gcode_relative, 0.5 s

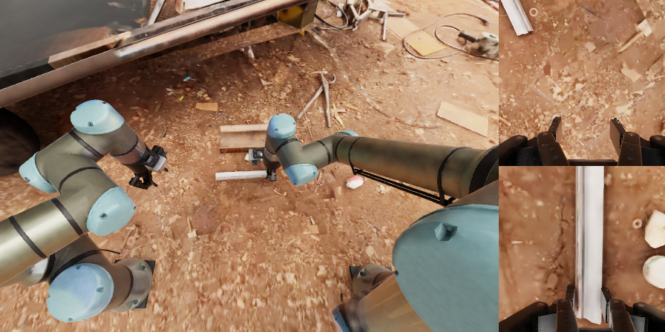R 402 -64 14, -1 4 -100, 100 7 0, 31. L 324 319 143, 0 0 -100, -94 33 0, 56. Camera 70 4 759, 44 1 -90, 2 -100 0

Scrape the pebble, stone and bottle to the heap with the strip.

T1 G91 G1 X1.5 Y-6.8 Z28.6 A3.0 B0.2 C1.7 S0.1
T2 G91 G1 X0.0 Y0.0 Z0.0 A0.0 B0.0 C0.0 S56.2
